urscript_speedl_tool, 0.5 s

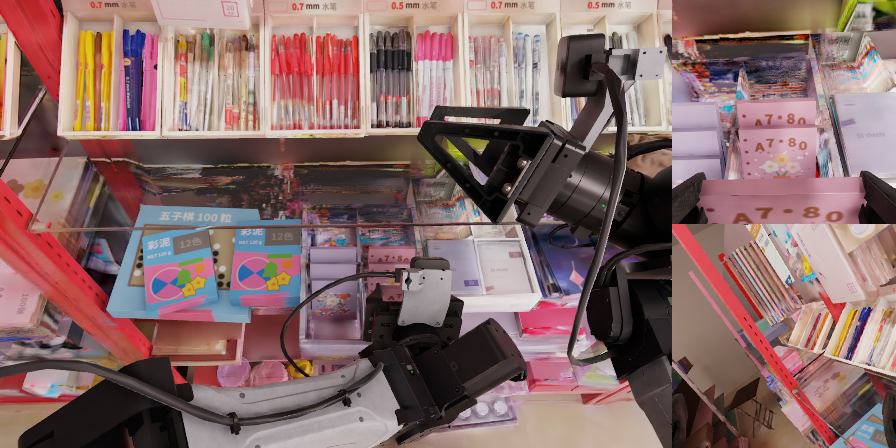R 89 248 270, -89 -16 42, 28 54 80, 97. L 101 561 280, 0 44 90, 100 2 -1, 73. Camera 712, 1 82 58, 100 -1 0

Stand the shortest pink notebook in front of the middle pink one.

speedl(in_tool([0.000, 0.000, 0.000, 0.00, 0.00, 0.00]), a=5) # right
rq_move(1) # right
speedl(in_tool([-0.004, 0.002, 0.004, 0.00, 0.01, -0.01]), a=5) # left
rq_move(80) # left
